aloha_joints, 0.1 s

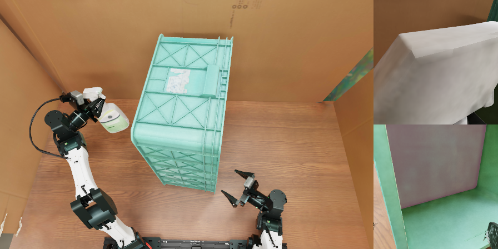R joints -11 45 15 18 -66 -12, 241 -140 213, 57 82 -9, 82 -57 -1, 95. L joints 30 111 102 12 65 -14, 516 380 407, 83 -56 2, -56 -81 19, 39. Camera 19 12 1178, 44 3 -90, 3 -100 -2
[0.532, 1.932, 1.778, 0.207, 1.133, -0.238, 0.41, -0.190, 0.794, 0.262, 0.305, -1.153, -0.202, 0.99]

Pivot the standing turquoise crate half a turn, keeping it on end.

[0.529, 1.937, 1.764, 0.219, 1.135, -0.249, 0.00, -0.278, 0.716, 0.285, 0.240, -1.108, -0.174, 1.00]
